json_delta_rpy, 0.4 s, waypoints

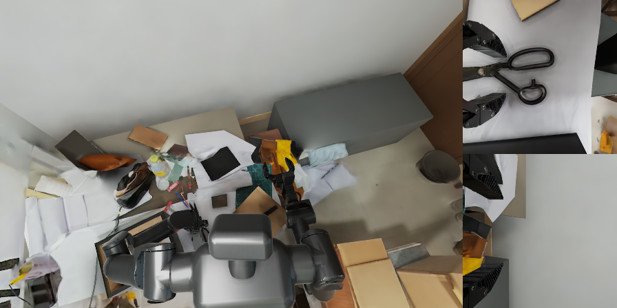R 490 -229 246, 96 15 -24, 16 -99 3, 105. L 198 208 18, 0 0 -100, -23 97 0, 66. Camera 28 21 1394, 41 -2 -91, -6 -100 -1

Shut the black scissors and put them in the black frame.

{"left": {"position": {"x": 0.4, "y": -1.0, "z": -13.7}, "grip": 0.62}}
